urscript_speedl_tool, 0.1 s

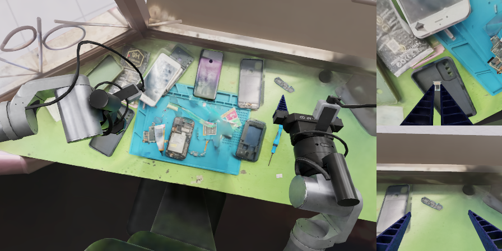R 316 663 65, 13 59 80, 99 -2 -14, 103. L -222 732 24, 0 100 0, 58 0 -82, 12. Camera 758, 0 100 -1, 100 0 0

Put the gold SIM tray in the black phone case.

speedl(in_tool([0.000, 0.000, 0.000, 0.00, 0.00, 0.00]), a=5) # right
rq_move(0) # right
speedl(in_tool([-0.001, -0.002, 0.020, 0.00, 0.00, 0.00]), a=5) # left
rq_move(255) # left
